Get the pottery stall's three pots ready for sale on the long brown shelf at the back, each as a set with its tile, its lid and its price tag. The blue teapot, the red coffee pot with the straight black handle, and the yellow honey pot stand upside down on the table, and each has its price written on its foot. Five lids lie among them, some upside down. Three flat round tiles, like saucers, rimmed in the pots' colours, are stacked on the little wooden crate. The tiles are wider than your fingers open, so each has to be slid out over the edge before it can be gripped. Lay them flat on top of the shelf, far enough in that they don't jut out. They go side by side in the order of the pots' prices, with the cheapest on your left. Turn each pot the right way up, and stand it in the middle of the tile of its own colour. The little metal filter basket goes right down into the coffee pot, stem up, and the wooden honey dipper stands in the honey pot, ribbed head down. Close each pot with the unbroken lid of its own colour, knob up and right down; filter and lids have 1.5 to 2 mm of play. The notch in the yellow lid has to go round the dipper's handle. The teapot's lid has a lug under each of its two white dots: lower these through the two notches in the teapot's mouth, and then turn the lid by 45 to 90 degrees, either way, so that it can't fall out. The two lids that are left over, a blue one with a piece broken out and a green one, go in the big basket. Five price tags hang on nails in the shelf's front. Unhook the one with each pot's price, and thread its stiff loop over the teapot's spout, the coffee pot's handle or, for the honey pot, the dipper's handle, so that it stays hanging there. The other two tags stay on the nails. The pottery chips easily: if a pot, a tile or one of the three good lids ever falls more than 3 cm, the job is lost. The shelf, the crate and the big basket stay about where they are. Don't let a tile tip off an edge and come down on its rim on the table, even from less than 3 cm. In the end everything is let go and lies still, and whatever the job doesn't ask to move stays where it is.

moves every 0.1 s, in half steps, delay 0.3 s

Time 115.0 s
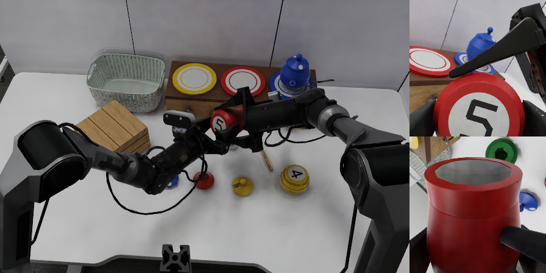C552 R504675404426558532521566428070 L513678403567516572571459443070

hold
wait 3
L500500500500500500532
L500500500500500500532
L500500500500500500526
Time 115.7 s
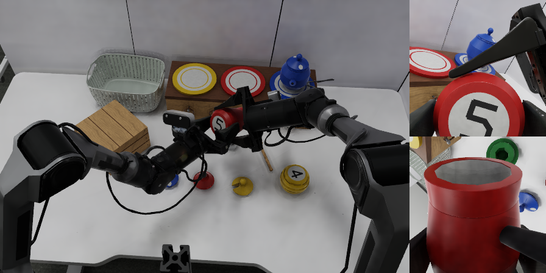C552 R504674404426558533521566428070 L513678403567516573571459443070

R502496500 L498516498496500502507
R502496500 L484520481494500505500
R500496500 L469518465496500504500
R502496500 L451512452
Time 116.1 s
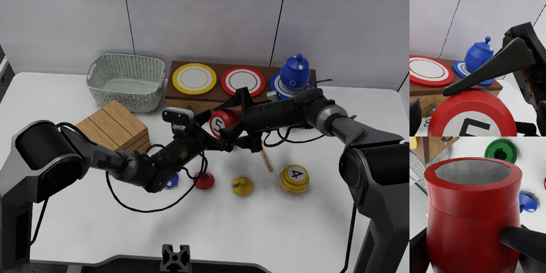C552 R503675404426559532522566428070 L513675404567512573570458442099

R500496500 L441504447
R500496498 L426492461498494502500
R500496498 L413482474498490500500
L409478489500486500500
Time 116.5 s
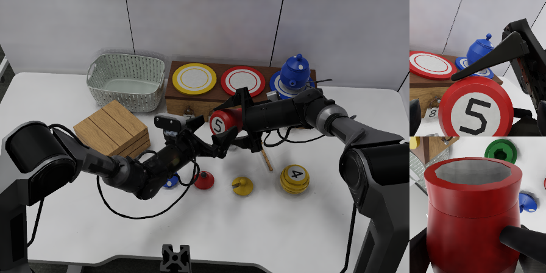C552 R503675404426559532522566428070 L508675399567513573571459443099

R498496498 L407478499500484500500
L426488501500486502500
L444496499498490502500
L466506499496494502500
